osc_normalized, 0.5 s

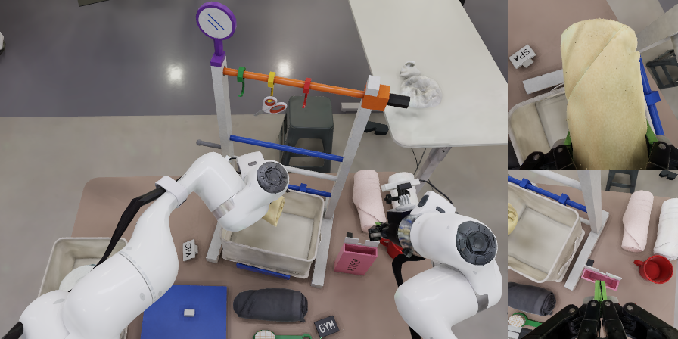R 406 -323 349, 49 13 -86, 22 -97 -2, 0. L 559 6 246, 39 18 -90, 85 -45 28, 70. Camera 3 -10 1233, 55 0 -84, -1 -100 0

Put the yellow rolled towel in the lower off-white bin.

[0.000, 0.000, 0.000, 0.000, 0.000, 0.000, 1.00, -0.053, -0.439, -0.077, -0.068, -0.170, 0.316, 0.32]
